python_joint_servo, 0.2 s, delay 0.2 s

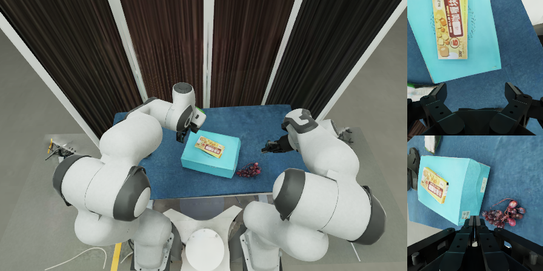R joints -20 -17 -3 -155 43 120 -95, 368 -275 213, 12 60 -79, 2 -80 -60, 1. L joints -17 -12 -2 -141 1 130 52, 431 106 244, 1 2 -100, -89 45 0, 85. Camera -149 8 1164, 53 2 -85, 2 -100 0
right.servo_j([-0.355, -0.296, -0.053, -2.700, 0.747, 2.101, -1.658])
right.gripper.move(0.001)
left.servo_j([-0.295, -0.206, -0.041, -2.463, 0.017, 2.262, 0.909])
left.gripper.move(0.085)

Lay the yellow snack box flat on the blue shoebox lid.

right.gripper.move(0.000)
left.servo_j([-0.299, -0.247, -0.032, -2.497, -0.011, 2.249, 0.955])
